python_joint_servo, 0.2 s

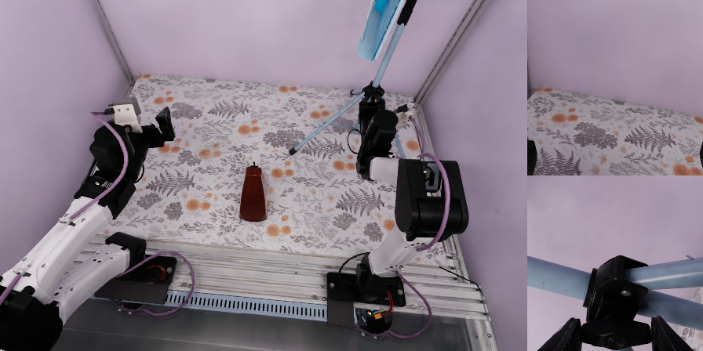R joints 4 96 43 52 9 71, 485 -303 230, 99 -10 -1, -4 -32 -95, 36. L joints -11 41 29 7 -14 -12, 313 287 283, 99 5 -9, 7 -98 18, 93. Camera -182 -34 840, 53 3 -85, 9 -100 2
right.servo_j([0.067, 1.670, 0.753, 0.915, 0.156, 1.247])
right.gripper.move(0.036)
left.servo_j([-0.189, 0.716, 0.502, 0.123, -0.240, -0.201])
left.gripper.move(0.093)

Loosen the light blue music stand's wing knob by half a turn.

right.servo_j([0.072, 1.667, 0.751, 0.920, 0.172, 0.828])
right.gripper.move(0.025)
left.servo_j([-0.357, 0.739, 0.651, -0.183, -0.388, -0.295])
